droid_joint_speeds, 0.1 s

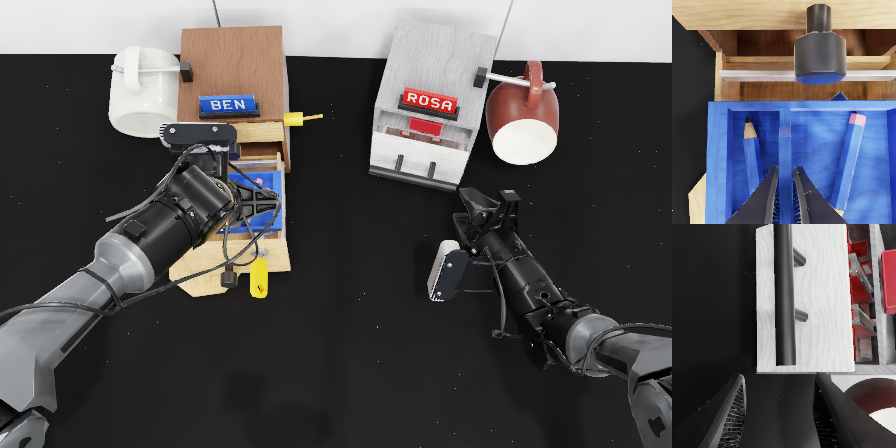R joints 14 102 -31 -3 -43 -73, 400 -186 64, 87 29 -41, 46 -15 87, 34. L joints -34 104 -79 21 49 -46, 397 119 96, 44 2 -90, 3 -100 -1, 6. Camera 22 -14 884, 40 -1 -92, -2 -100 0

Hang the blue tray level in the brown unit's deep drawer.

[0.00, 0.00, 0.00, 0.00, 0.00, 0.00, 0.66, 0.00, 0.00, -0.01, -0.01, 0.01, 0.01, 1.00]
